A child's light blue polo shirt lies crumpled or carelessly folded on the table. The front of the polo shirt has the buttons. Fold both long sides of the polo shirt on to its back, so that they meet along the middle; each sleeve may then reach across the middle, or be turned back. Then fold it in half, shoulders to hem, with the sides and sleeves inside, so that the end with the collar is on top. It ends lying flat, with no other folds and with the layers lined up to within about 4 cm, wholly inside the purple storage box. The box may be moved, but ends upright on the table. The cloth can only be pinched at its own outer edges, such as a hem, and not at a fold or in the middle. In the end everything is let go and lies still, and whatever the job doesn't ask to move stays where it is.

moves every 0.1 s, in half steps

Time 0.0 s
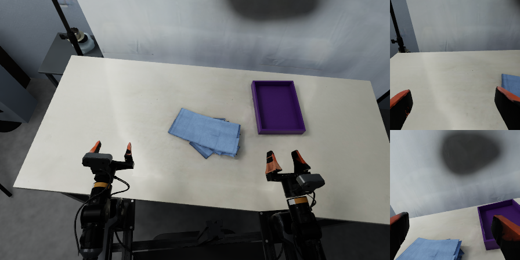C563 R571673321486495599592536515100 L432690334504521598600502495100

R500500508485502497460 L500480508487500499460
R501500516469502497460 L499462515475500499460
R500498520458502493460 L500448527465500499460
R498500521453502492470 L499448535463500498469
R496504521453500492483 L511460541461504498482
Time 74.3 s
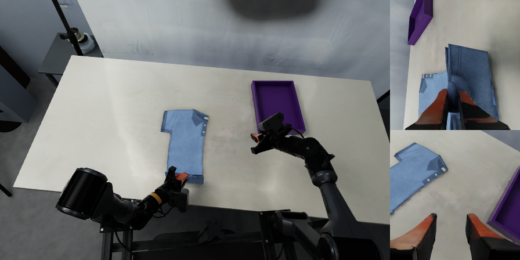C563 R557688344459570558583501556037 L494718313560550562496580440012

L484516481489500506500
L486516483491500506500
L490514482491500504500
L489514480491500504500
L489512480489500505500
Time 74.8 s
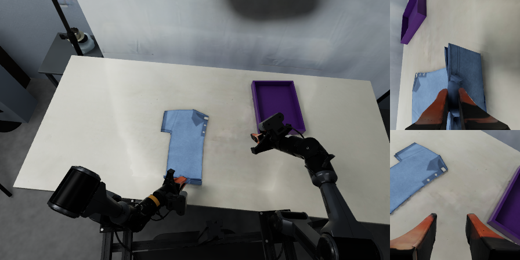C563 R557688344459570558583501556037 L493719309559554560494577436012

L491512479489500505500
L494512483491500504500
L495512487495500503500
L496510491
L497508495
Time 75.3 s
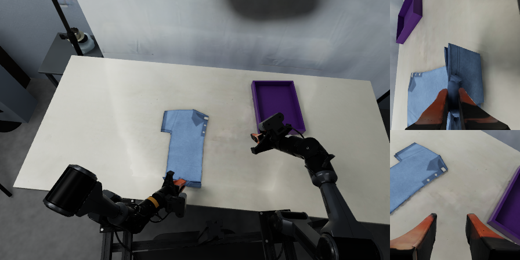C563 R557688344459570558583501556037 L492720307559556558494575434012

L497508497
L497508497
L497508497
L497506497
L498506498
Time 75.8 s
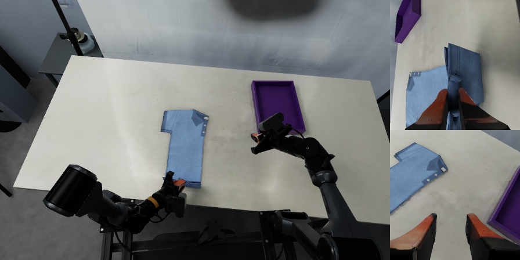C563 R557688344459570558583501556037 L492720307558557558494574433012

L498504498
hold
hold
hold
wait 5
L497504488490504502500
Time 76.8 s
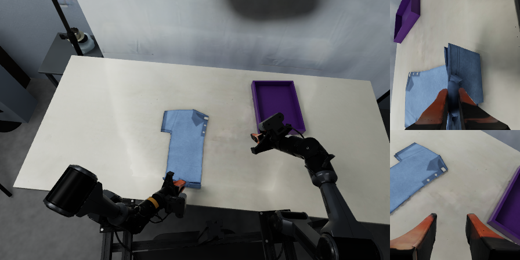C563 R557688344459570558583501556037 L492721307558558557493574433012

L494508475480508504500
L495508477482508504500
L494512475484508503500
L494516475486508503500
L492518473487508505500
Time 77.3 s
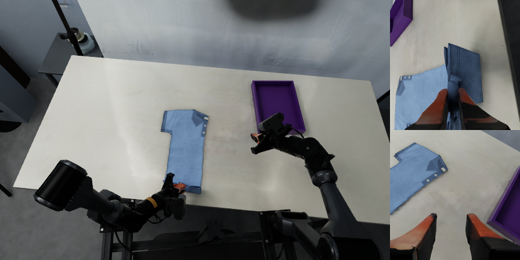C563 R557688344459570558583501556037 L492721303561561551491568427012

L491518477489506505500
L489518478489506505500
L487522478487506507500
L487524476487506507500
L484528475487506507500
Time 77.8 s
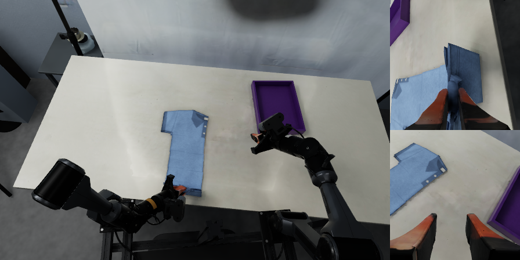C563 R557688344459570558583501556037 L493721301563562547490566425012

L484528475487506507500
L484528481488504509500
L482528485490506510500
L482528485492506512500
L482528485492506512500
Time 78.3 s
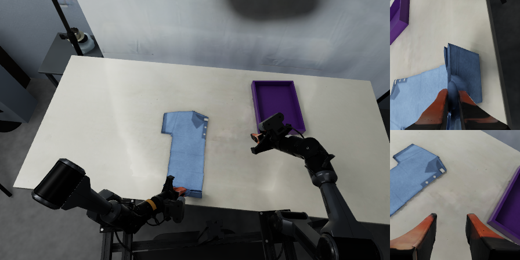C563 R557688344459570558583501556037 L493721300563562546491565424012

L482528485492506512500
L484526485492506510500
L484526485492506510500
L484524485492504510500
L484524485492504510500
L486524485492506510500
L485526487492504510500
L485526487492504510500
L485526487492504510500
L483526487492504510500
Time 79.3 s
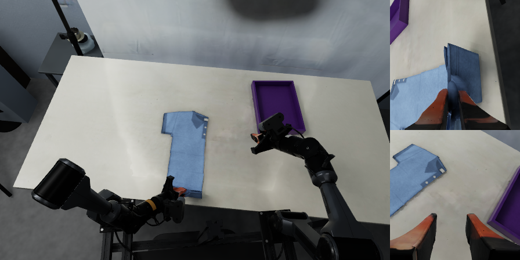C563 R557688344459570558583501556037 L493721299564562545491564424012

L485526487492506512500
L485524487492506512500
L485524487492506512514
L485526487494506511507
L486522491496502509500
L499498504
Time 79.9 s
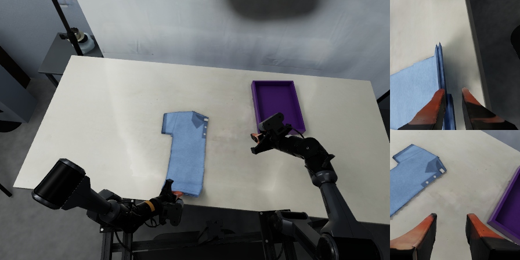C563 R557688344459570558583501556037 L490727296560570539483559421020

L506486511505496493500
L510484510505498493500
L510486508505498493500
L509490504
L506492501
